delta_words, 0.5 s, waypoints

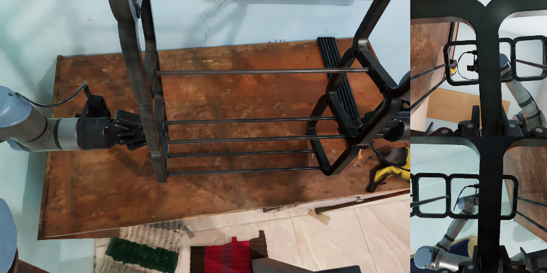R 374 535 247, -100 2 -4, 3 97 -22, 20. L -82 539 234, 100 -1 9, -3 -98 22, 20. Camera 728, 5 93 38, 100 -5 0

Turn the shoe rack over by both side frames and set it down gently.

R left 4 down 9 away 4 tipaway 7 tipleft 1 close 20 L left 2 down 8 away 6 tipaway 7 close 20
